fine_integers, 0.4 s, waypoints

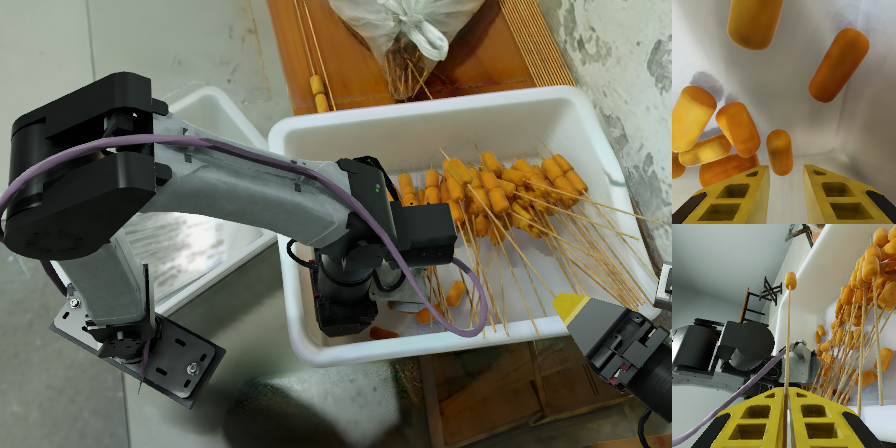R 208 -119 187, 32 93 -17, 31 -28 -91, 2. L 140 100 39, -12 3 -99, -80 -59 8, 20. Camera -78 -16 802, 38 21 -90, 47 -88 0
20776,-11855,18734,-17724,-477,-5291,237,13951,9988,3903,27725,-14018,-1789,1983

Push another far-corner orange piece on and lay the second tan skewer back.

20784,-11855,18752,-17721,-480,-5296,132,13877,9769,3570,27659,-13977,-1773,2000
